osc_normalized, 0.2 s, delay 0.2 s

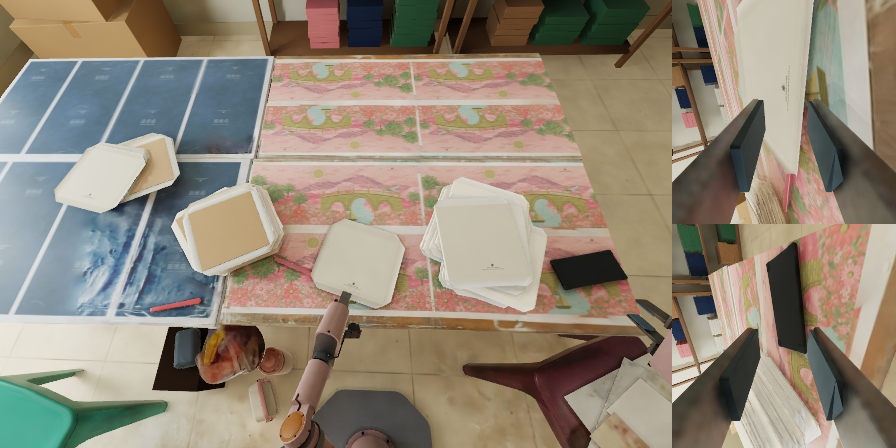R 442 -521 104, 79 -3 -61, -61 1 -79, 32. L 462 99 42, 80 -25 -55, -52 17 -84, 27. Camera 318 93 757, 44 4 -90, 3 -100 -3

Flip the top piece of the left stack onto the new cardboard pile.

[0.000, 0.000, 0.000, 0.000, 0.000, 0.000, 0.17, 0.121, 0.188, 0.223, 0.004, -0.021, 0.097, 0.09]
